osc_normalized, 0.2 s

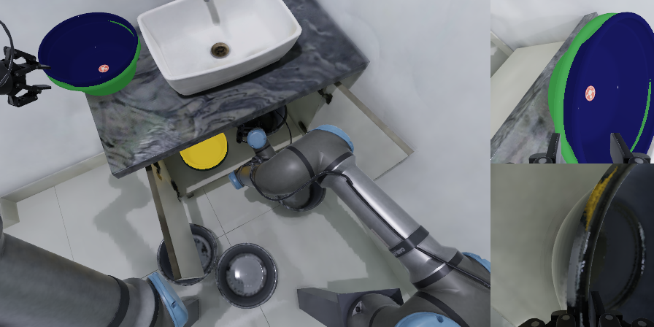R 795 -116 -432, 55 -9 -83, 81 -20 55, 15. L 690 498 176, 62 -26 -74, 67 -31 68, 47. Camera 155 4 752, 38 -4 -93, -9 -100 0

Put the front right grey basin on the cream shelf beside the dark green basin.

[0.002, -0.003, -0.063, 0.000, 0.000, 0.000, 1.00, 0.000, 0.000, 0.000, 0.000, 0.000, 0.000, -0.09]
